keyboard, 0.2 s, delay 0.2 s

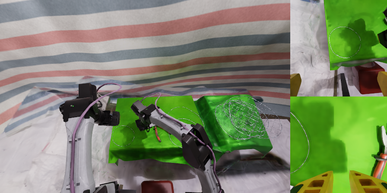R -16 718 410, -10 96 26, 93 0 36, 19. L -195 512 333, 3 90 43, 100 -1 -5, 94. Camera 790, -1 73 68, 100 1 0

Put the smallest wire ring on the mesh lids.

R> a14 f9 w3 q1 x1
